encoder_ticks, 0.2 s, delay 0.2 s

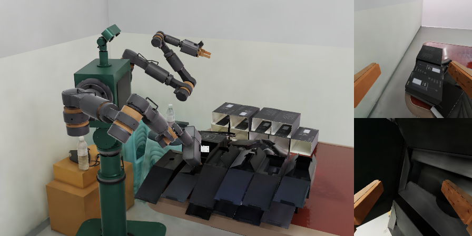R joints 2 46 136 112 22 -7 -53, 452 -191 106, 28 66 -69, 3 -73 -68, 62. L joints -151 -95 120 -149 14 143 -17, 457 403 422, 94 -1 -35, -1 -100 -1, 72. Camera 525 -1775 855, -10 93 -34, 99 11 0
2069,2570,3590,3325,2297,1970,1440,62,334,965,3413,349,2212,3677,1856,72

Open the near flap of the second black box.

2008,2574,3635,3334,2261,1926,1451,60,331,963,3416,351,2213,3679,1855,71
